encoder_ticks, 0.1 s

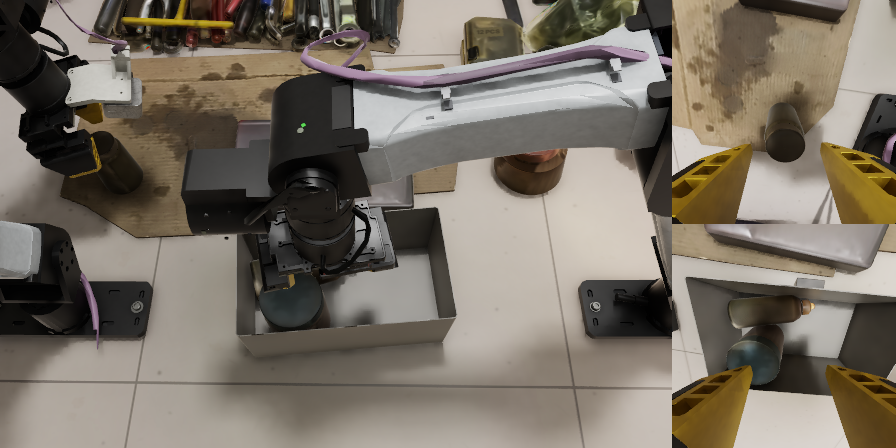R joints 92 116 106 -78 5 80, 2 34 128, 8 2 -100, 20 -98 0, 74. L joints 0 70 51 -70 10 79, 186 331 104, 1 -17 -99, -98 -18 2, 69. Camera -258 -6 707, 47 5 -88, 2 -100 -5
3090,3373,3250,1158,2104,2959,74,2047,2848,2626,1257,2159,2952,69

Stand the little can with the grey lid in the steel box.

3041,3263,3116,1218,2096,2787,94,2040,2845,2604,1283,2159,2939,70
